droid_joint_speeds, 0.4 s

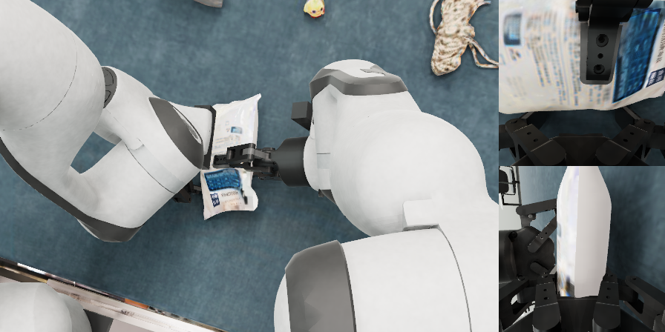R joints 31 22 -9 -142 91 121 -115, 347 64 56, -17 82 -54, 11 -53 -84, 37. L joints 29 23 -51 -156 -75 181 90, 345 119 6, 7 -32 -95, -98 -22 0, 85. Camera 125 -43 1022, 23 8 -97, 32 -95 0

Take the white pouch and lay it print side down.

[-0.09, -0.13, -0.05, -0.02, -0.17, -0.26, 0.57, 1.00, 0.02, -0.91, 0.15, -0.29, 0.53, -0.72, -0.51, 0.00]
